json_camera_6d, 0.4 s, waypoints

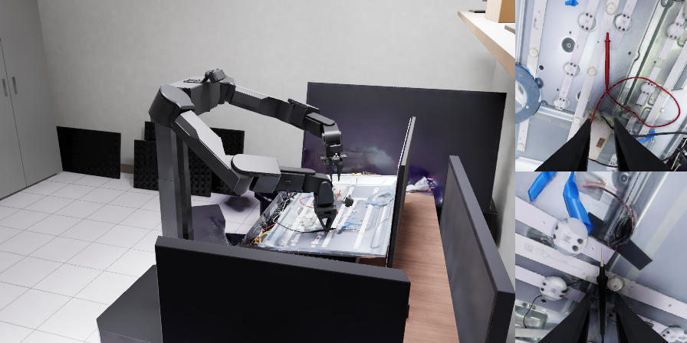R 250 204 1738, 11 94 32, 9 31 -95, 23. L 313 29 1923, 11 98 17, -99 10 6, 24. Base. Camera 875, 0 -94 -34
{"right": {"position": [0.250, 0.204, 1.738], "rotation": [0.990, -0.134, 0.045, 0.085, 0.308, -0.948], "gripper": 0.023}, "left": {"position": [0.313, 0.029, 1.923], "rotation": [-0.045, 0.175, -0.984, -0.993, 0.098, 0.063], "gripper": 0.024}, "base": [0.000, 0.000, 0.000]}

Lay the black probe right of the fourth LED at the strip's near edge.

{"right": {"position": [0.250, 0.206, 1.740], "rotation": [0.990, -0.129, 0.060, 0.098, 0.311, -0.946], "gripper": 0.000}, "left": {"position": [0.312, 0.029, 1.924], "rotation": [-0.039, 0.184, -0.982, -0.995, 0.088, 0.056], "gripper": 0.025}, "base": [0.000, 0.000, 0.000]}
